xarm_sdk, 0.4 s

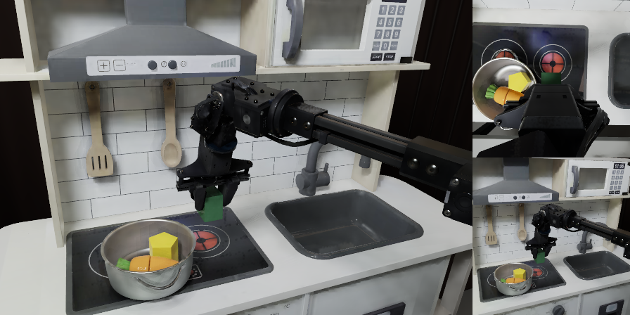R 329 115 105, 33 -2 -94, -2 -100 1, 25. Camera -101 287 351, 83 -40 -38, -42 -91 4
arm.set_servo_cartesian([328.6, 114.7, 104.7, 179.4, -19.2, -1.2])
arm.set_gripper_position(420)

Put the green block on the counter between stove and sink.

arm.set_servo_cartesian([328.7, 56.3, 89.2, 179.7, -20.3, -2.2])
arm.set_gripper_position(0)
